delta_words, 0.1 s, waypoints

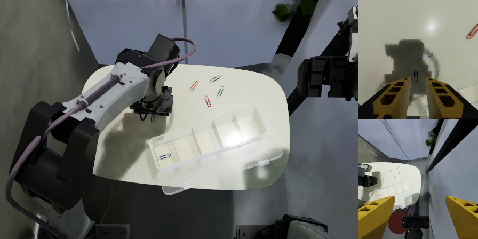R 267 552 269, -2 88 47, 100 2 0, 94. L -72 821 317, 1 100 8, 100 -1 -9, 25. Camera 853, -1 94 33, 100 1 0

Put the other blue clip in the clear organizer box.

R right 0 L left 7 down 27 near 14 tipnear 2 tipleft 1 open 1
